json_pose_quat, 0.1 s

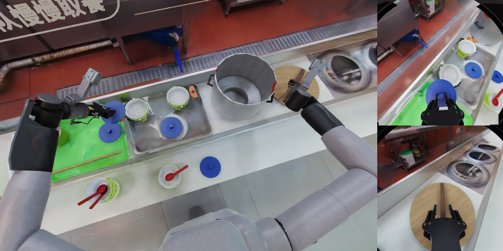R 495 -681 68, 49 -65 -59, -80 -61 0, 40. L 596 222 147, 29 -39 -88, -79 -61 1, 19. Camera 187 4 845, 32 -11 -94, -31 -95 0
{"right": {"position": [0.495, -0.681, 0.068], "rotation": [0.202, 0.798, -0.396, 0.408], "gripper": 0.040}, "left": {"position": [0.596, 0.222, 0.147], "rotation": [0.115, 0.870, -0.425, 0.221], "gripper": 0.019}}

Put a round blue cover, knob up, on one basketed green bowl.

{"right": {"rotation": [0.202, 0.797, -0.396, 0.408]}, "left": {"position": [0.598, 0.206, 0.143], "rotation": [0.116, 0.866, -0.437, 0.214], "gripper": 0.000}}
